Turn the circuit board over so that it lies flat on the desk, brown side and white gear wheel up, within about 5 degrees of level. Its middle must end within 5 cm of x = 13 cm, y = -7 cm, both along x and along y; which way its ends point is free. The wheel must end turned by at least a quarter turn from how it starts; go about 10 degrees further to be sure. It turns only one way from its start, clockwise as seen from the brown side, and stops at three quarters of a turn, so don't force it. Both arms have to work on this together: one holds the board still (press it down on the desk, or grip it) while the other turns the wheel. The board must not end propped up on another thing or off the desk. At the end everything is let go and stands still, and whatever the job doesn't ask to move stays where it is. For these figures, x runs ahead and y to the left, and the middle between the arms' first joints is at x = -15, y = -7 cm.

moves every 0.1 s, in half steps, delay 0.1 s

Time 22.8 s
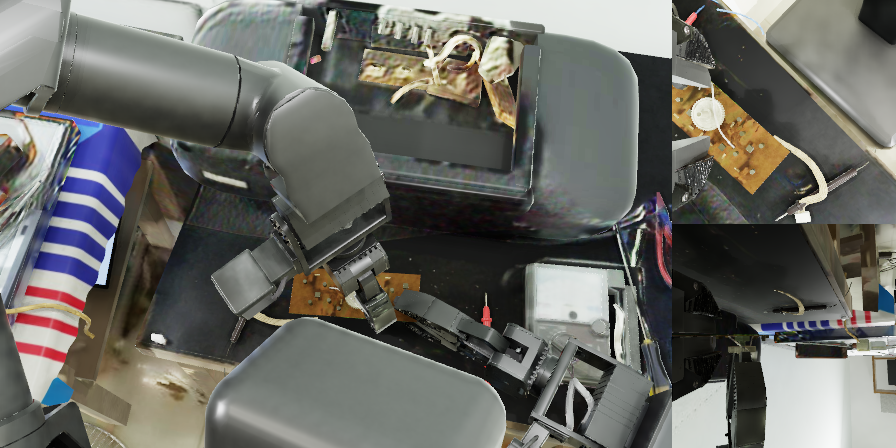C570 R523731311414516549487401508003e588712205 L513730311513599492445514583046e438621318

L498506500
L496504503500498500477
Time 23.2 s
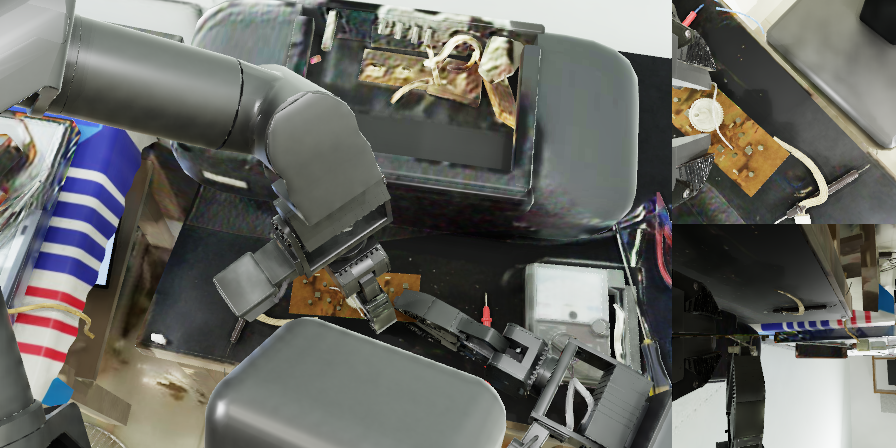C570 R523731311414516549487401508003e588712205 L513730311513599492445514582031e438621318

L500502498500500500493
L500502498502516500493
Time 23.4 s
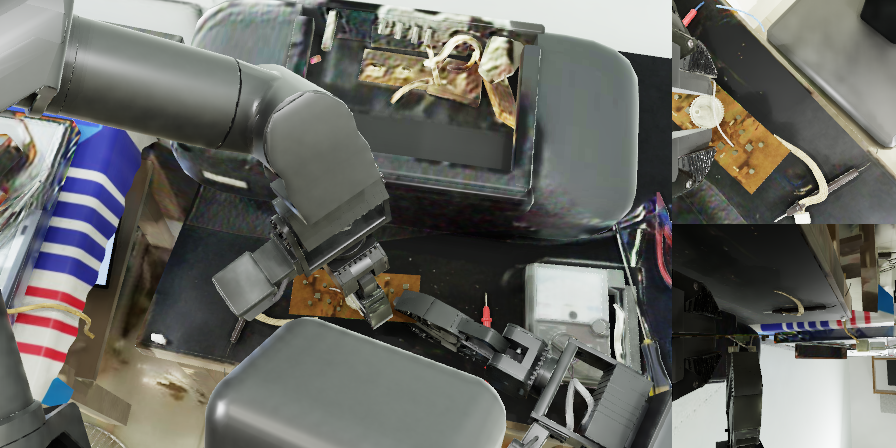C570 R523731311414516549487401508003e588712205 L513730311514599492445514582031e438621318

L500502500506532497493
L500502498508548497490
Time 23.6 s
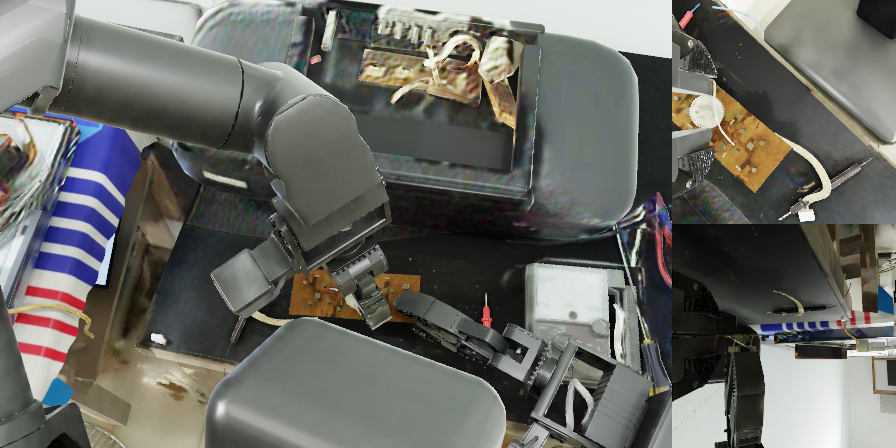C570 R523731311414516549486401508003e588712205 L513731311514599492455513588031e439622318

L500500498508558497490
L498500500509570495490
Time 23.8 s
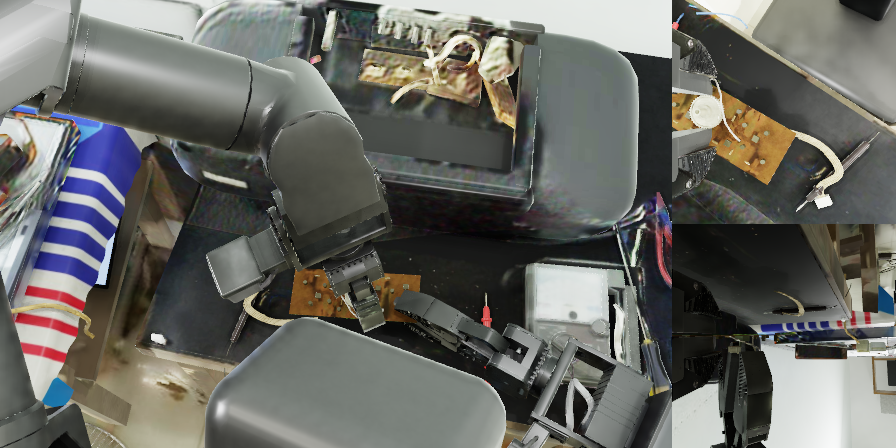C570 R524731311414516549486401508003e588712205 L513731311514599492468512594031e440622319

L500500500511576494490
L500500498511578494490
